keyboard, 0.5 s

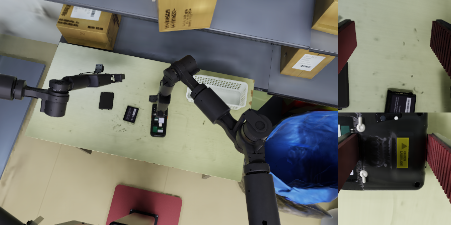R -42 1180 387, -14 99 1, 7 0 100, 55. L -224 1057 490, 29 84 46, 96 -26 -12, 61. Camera 1238, 0 95 30, 100 0 0

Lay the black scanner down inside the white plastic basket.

R> d79 r89 w18 i1 e24 l1 x10
